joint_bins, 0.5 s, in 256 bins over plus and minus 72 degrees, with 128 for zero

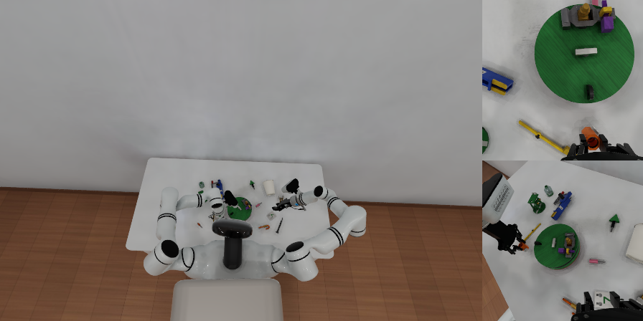R joints 38 55 -148 -80 132 46 -46, 329 -224 166, 11 53 -84, 73 -62 -29, 32. L joints -65 -99 154 78 -69 -66 -19, 274 77 57, -1 -3 -100, -82 -57 3, 22. Camera -149 -22 1473, 50 0 -86, 1 -100 1

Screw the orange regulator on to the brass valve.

115 141 147 146 146 152 91 144 148 152 113 149 115 143 141 42
